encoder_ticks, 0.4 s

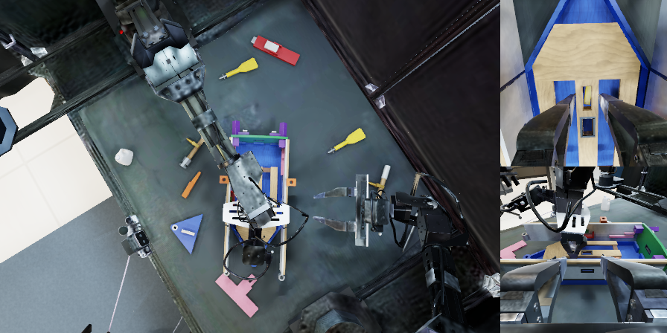R joints -56 15 30 63 92 -139, 112 -156 157, -79 53 -31, 56 83 0, 39. L joints 1 45 -32 -5 69 33, -16 -102 48, -7 -13 -99, -84 55 -1, 23. Camera -4 -55 863, 5 8 -100, 85 -52 0
1408,2215,2386,2764,3097,467,39,2054,2565,1681,1996,2832,2424,23

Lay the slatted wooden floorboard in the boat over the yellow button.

1408,2215,2386,2764,3097,467,40,2054,2567,1692,1996,2824,2427,0
